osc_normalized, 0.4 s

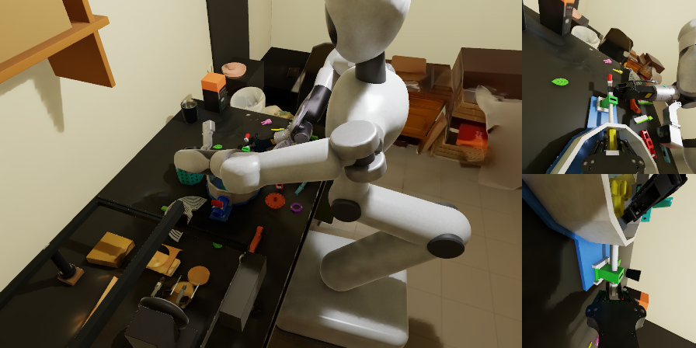R 421 -191 49, 89 0 -47, 47 1 89, 18. L 427 -61 51, -34 -71 -61, -86 -1 51, 20. Camera 44 879 976, 21 -69 -69, -96 -29 0

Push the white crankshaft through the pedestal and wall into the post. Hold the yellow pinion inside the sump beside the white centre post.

[0.001, 0.028, 0.000, 0.000, 0.000, 0.000, 1.00, 0.000, 0.000, 0.000, -0.006, 0.004, 0.005, 0.50]
